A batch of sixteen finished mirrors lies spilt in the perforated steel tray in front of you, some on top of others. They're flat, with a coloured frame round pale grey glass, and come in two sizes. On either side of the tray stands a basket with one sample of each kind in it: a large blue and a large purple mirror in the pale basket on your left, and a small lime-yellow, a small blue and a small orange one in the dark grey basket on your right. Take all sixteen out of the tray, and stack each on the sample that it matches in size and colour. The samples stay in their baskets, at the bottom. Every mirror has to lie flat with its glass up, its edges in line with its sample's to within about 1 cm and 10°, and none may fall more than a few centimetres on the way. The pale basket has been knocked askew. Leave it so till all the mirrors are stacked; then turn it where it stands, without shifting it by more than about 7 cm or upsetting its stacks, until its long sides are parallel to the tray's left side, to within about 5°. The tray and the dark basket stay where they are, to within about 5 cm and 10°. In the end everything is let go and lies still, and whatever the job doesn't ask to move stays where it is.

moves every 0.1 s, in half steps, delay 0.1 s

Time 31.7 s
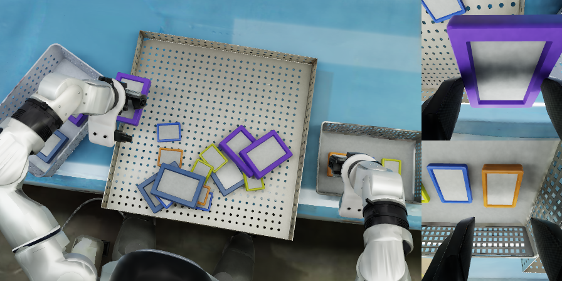C579 R570728283509595531401504517050e558656233 L459716315516594531403510522065e427654270

L440504516497452503490
L442506514497452503490
L443508511497450503490
L443508511497450503490
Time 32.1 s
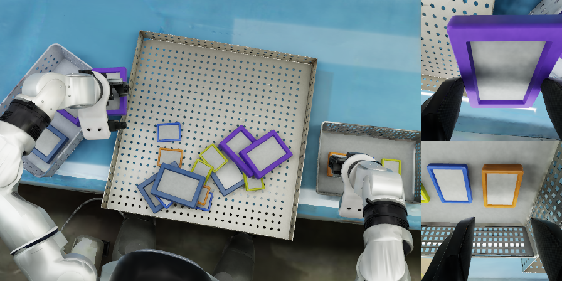C579 R570728283509595531401504517050e558656233 L449716319506594534401508494065e425654269

L442508509497450503490
L440510508497452503490
L441514505497452503490
L441516503497450503490
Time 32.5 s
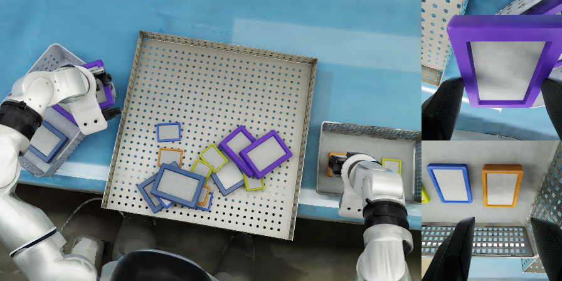C579 R570728283509595531401504517050e558656233 L439717322495594533406507466065e424655268

L442520501495450503490
L444522500495450505490
L460518498497466505490e496520501
L468520496497472505490e496520501
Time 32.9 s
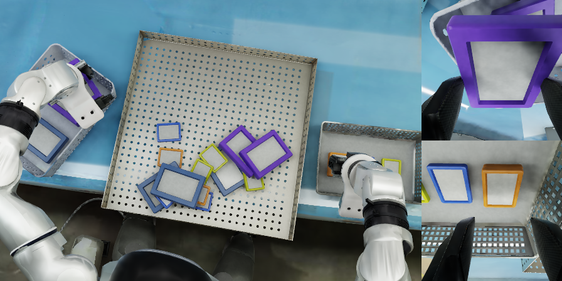C579 R570728283509595531401504517050e558656233 L430720322485595528419504442065e424657268

L472520497499474504490
L471518500499472504490
L477516498497478503490
L482516494497482503490
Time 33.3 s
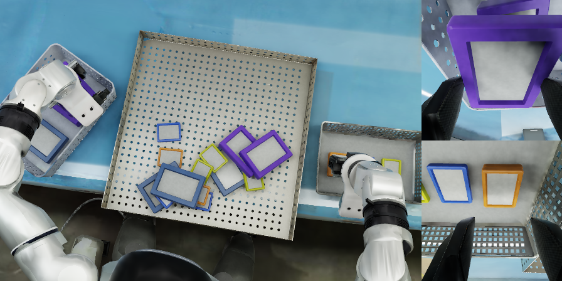C579 R570728283509595531401504517050e558656233 L427722322480595526427503431065e424660269

L481516493497484503490
L481518491497484503490
L483518492497484503490
L481518493497482505490
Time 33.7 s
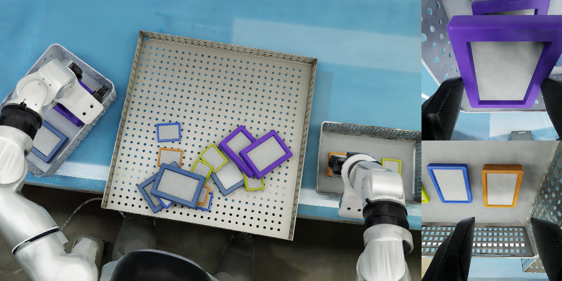C579 R570728283509595531401504517050e558656233 L425724322477595523433502425065e424661269

L483516492497486505490
L486512493499492502490
L490508494
L492506494
